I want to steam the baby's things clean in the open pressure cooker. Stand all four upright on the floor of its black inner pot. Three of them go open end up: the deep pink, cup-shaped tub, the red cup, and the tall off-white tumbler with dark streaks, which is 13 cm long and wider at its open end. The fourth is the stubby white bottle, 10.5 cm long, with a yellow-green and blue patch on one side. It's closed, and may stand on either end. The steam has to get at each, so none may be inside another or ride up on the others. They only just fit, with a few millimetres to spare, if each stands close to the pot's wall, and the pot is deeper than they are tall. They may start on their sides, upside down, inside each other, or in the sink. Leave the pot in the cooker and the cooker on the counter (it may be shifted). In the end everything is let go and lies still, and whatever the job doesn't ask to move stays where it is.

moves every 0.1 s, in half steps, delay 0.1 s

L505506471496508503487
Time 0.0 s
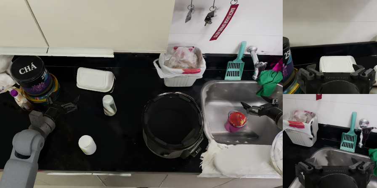C561 R625723372473556579595501533102e644683223 L422728382529530591595498470102e384730225

L513510441493514505487
L513510431493516507491e466434441
L515510431493516507500e462422441
L515514431491516507500
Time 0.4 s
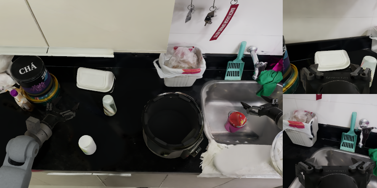C561 R625723372473556579595501533102e644683223 L425730371537534586592499461090e381722217

L517512430493516505500
L513510431493516505500e488442449
L513510431493516507500e486432452
L516512433493518507500
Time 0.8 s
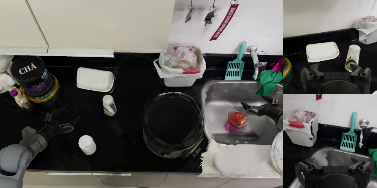C561 R625723372473556579595501533102e644683223 L428733356545541579587500451090e378711206

L515512431493518505500
L511512431493516507500
L514510433493516507500e502446459
L516510433493516505500e500440462
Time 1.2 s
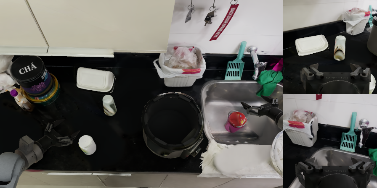C561 R625723372473556579595501533102e644683223 L430736342553547571580501440090e379703198

L515512431491516507500
L512510435493514507500
L510504460496510503500
L507506468496508503500e502470486
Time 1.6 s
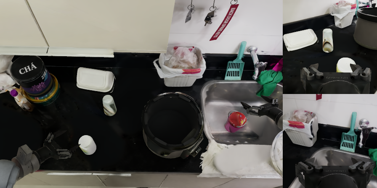C561 R625723372473556579595501533102e644683223 L433738329558553562573501432090e381694191

L507506467496508503500e502466486
L509506466496508503500
L506504475498506502500
L505502479498506502500
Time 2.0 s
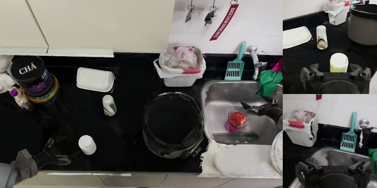C561 R625723372473556579595501533102e644683223 L434739323560555558569500428090e382690188

L505502483
L504502485498504502500
L505502483e499480496
L504502485498504502500e499478494
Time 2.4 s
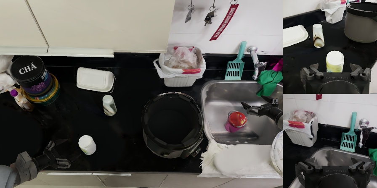C561 R625723372473556579595501533102e644683223 L435739319561557556567500426090e382688187

L504504485
L503502493
L503500495
hold
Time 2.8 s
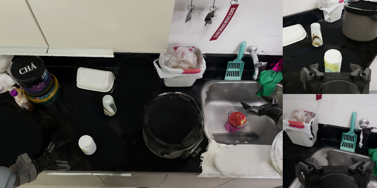C561 R625723372473556579595501533102e644683223 L435740317561557554566500425090e382686186

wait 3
L515516518
L527528532
L524524525
L517520520
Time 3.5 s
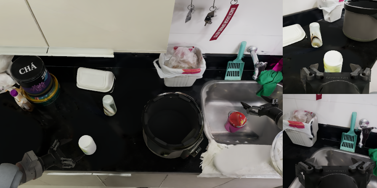C561 R625723372473556579595501533102e644683223 L439743321561557554566501425090e379687190

L515520520
L517518518
L508512511
L506510509
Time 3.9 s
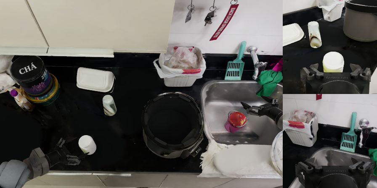C561 R625723372473556579595501533102e644683223 L443746324561557554566501425090e376687195

L506510511e487492518
L508510511e485490521
L507512507
L507512507
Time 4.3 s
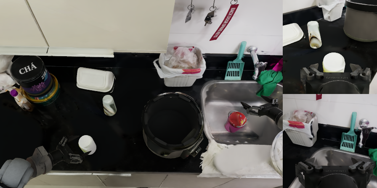C561 R625723372473556579595501533102e644683223 L444748326561557554566501425090e374686198

L507510509
L506506509
L501502506500500500460
L498500502500500500460
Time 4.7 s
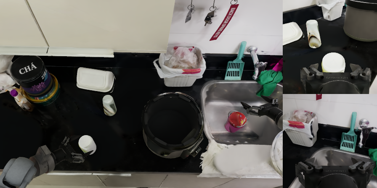C561 R625723372473556579595501533102e644683223 L446750327561558554566500425085e372686201

L498500502500500500464
L498500502500500500480
L498500502500500500480
L498500502500500500480
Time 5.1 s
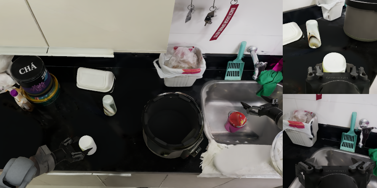C561 R625723372473556579595501533102e644683223 L446750327562558554566500425065e372686201

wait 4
L507470503
L515442504
L555424516506506497490
L584428521508510497490
L597428523508514499490
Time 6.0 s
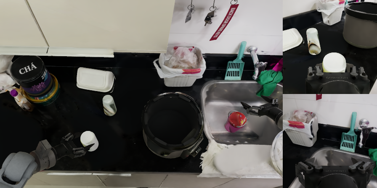C561 R625723372473556579595501533102e644683223 L452739330563557553565500424065e370687206

L597430523508514499490e462476595
L593428522508512499490e464464603
L588430518504512499490
L584422517502516500490
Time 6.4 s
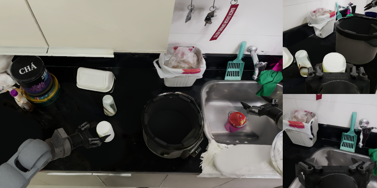C561 R625723372473556579595501533102e644683223 L471725335568554550559502419065e363683225

L578416518502516502490
L568412522503514504490
L566410520501516504490
L574420521498512502490
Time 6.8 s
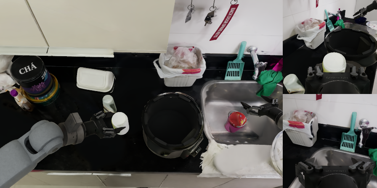C561 R625723372473556579595501533102e644683223 L487708338573555541549501413065e361674250

L583428525500510502490
L578456518500508502490
L570476517
L569486513e538428563
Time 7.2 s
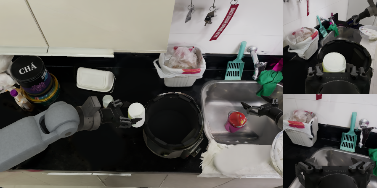C561 R625723372473556579595501533102e644683223 L503697341574557536543501410065e367660271

L543490505e528440534
L540496510
L559500513
L572502507
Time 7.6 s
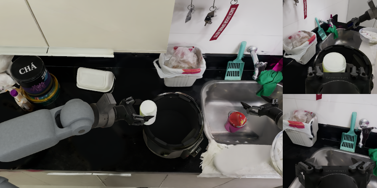C561 R625723372473556579595501533102e644683223 L515696343574557536543501410065e374648281

L544500507498500500490e539448530
L544500507e545442527
L557498515
L571502511
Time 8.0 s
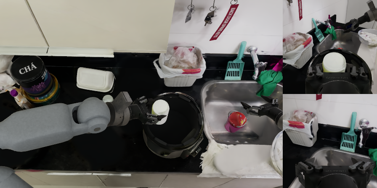C561 R625723372473556579595501533102e644683223 L526696344574557535543500410065e383638290

L546500509
L546498509e546468525
L561498513500498500490e564462534
L571498511
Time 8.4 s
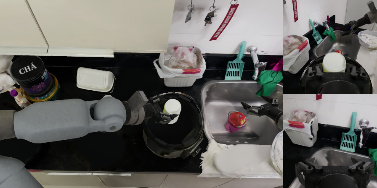C561 R625723372473556579595501533102e644683223 L538697345574558535543500410065e394632298

L544496511
L536514509
L538530510
L537534504
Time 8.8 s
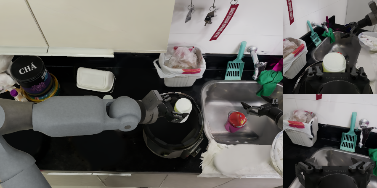C561 R625723372473556579595501533102e644683223 L548699346574558535543500410065e405628304

L521520507
L507518505
L501522504
L500526500
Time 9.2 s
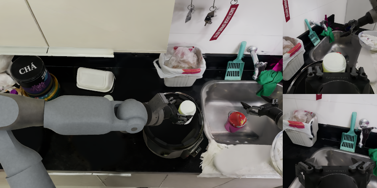C561 R625723372473556579595501533102e644683223 L552704347574558536543500410065e410630308

L501520496
L502516498
L502516498
L502516498
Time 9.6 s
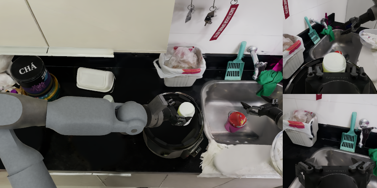C561 R625723372473556579595501533102e644683223 L552708348574558536543500410065e410631310

L502516498
L502512498
L501506496
hold
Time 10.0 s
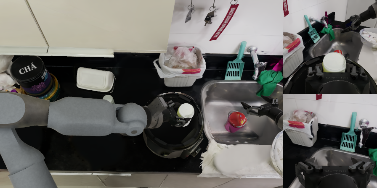C561 R625723372473556579595501533102e644683223 L552711348573558536544500410065e411632311

hold
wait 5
L506520499500498500490
L514542496
L515558490
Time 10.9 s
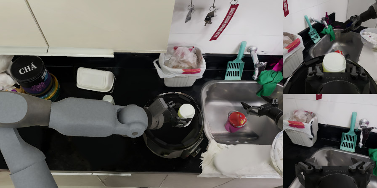C561 R625723372473556579595501533102e644683223 L553713347574557537544500410065e412633312

L513556492500502500490
L510556496500514500490
L506556499498524500490
L498536511498514500490
